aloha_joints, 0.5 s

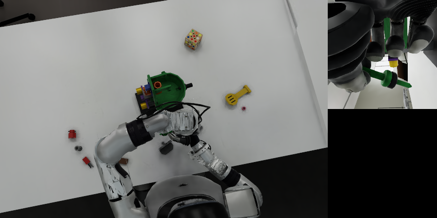R joints 13 -31 37 -28 21 -6 -12, 228 6 151, 7 95 30, -100 7 1, 7, tips -6 -87 129, -8 -108 129, 2 -77 89, 16 -82 84, 33 -86 75. L joints -101 30 -72 4 -7 -23 -67, 223 -27 197, 5 55 -83, 3 -83 -55, 24, tips -5 77 133, -7 115 132, 3 80 84, 18 83 80, 32 84 73. Camera 136 38 864, 24 -4 -97, -17 -99 0
[-1.769, 0.522, -1.263, 0.074, -0.129, -0.407, -1.163, 0.28, -0.005, 0.077, 0.133, -0.007, 0.115, 0.132, 0.003, 0.080, 0.084, 0.018, 0.083, 0.080, 0.032, 0.084, 0.073, 0.229, -0.550, 0.647, -0.481, 0.373, -0.104, -0.213, 0.08, -0.006, -0.087, 0.129, -0.008, -0.108, 0.129, 0.002, -0.077, 0.089, 0.016, -0.082, 0.084, 0.033, -0.086, 0.075]

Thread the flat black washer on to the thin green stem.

[-1.754, 0.537, -1.270, 0.054, -0.114, -0.408, -1.149, 0.25, -0.006, 0.076, 0.134, -0.007, 0.115, 0.132, 0.003, 0.080, 0.084, 0.018, 0.083, 0.080, 0.032, 0.084, 0.073, 0.227, -0.546, 0.647, -0.481, 0.372, -0.114, -0.222, 0.00, -0.006, -0.087, 0.129, -0.008, -0.108, 0.129, 0.002, -0.077, 0.089, 0.016, -0.082, 0.084, 0.033, -0.086, 0.075]
